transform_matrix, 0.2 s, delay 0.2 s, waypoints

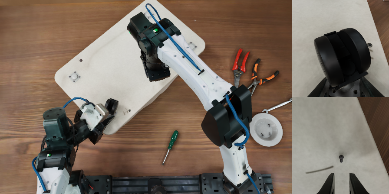R 354 0 157, 4 3 -100, -97 -26 -4, 16. L 224 154 132, 59 -63 -51, -74 -68 -2, 33. Camera 33 26 909, 30 0 -95, -2 -100 -1
right matrix: 0.259 -0.965 0.037 0.354 -0.966 -0.258 0.025 0.000 -0.015 -0.042 -0.999 0.157; gripper: 0.016
left matrix: 0.335 -0.737 0.587 0.224 -0.387 -0.675 -0.628 0.154 0.859 -0.017 -0.511 0.132; gripper: 0.033

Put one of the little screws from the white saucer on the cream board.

right matrix: 0.659 -0.746 0.089 0.358 -0.746 -0.665 -0.049 -0.004 0.095 -0.034 -0.995 0.161
left matrix: 0.336 -0.736 0.588 0.224 -0.384 -0.677 -0.628 0.154 0.860 -0.015 -0.509 0.132; gripper: 0.028
